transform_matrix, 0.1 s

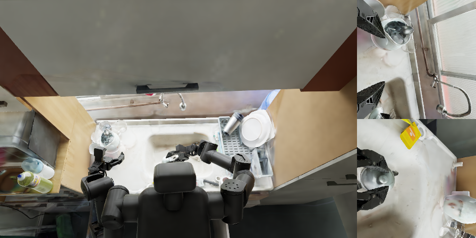R 367 39 120, -7 78 -62, 100 9 0, 33. L 369 343 349, 78 -19 -60, -23 -97 1, 95. Camera -101 -3 1561, 48 -3 -88, -3 -100 1
right matrix: -0.061 0.996 -0.072 0.367 0.618 0.094 0.781 0.039 0.784 0.003 -0.621 0.120; gripper: 0.033
left matrix: 0.583 -0.234 0.778 0.369 -0.135 -0.972 -0.191 0.343 0.801 0.006 -0.598 0.349; gripper: 0.095

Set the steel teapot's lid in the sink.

right matrix: -0.056 0.996 -0.066 0.366 0.620 0.087 0.780 0.038 0.782 0.003 -0.623 0.118; gripper: 0.015
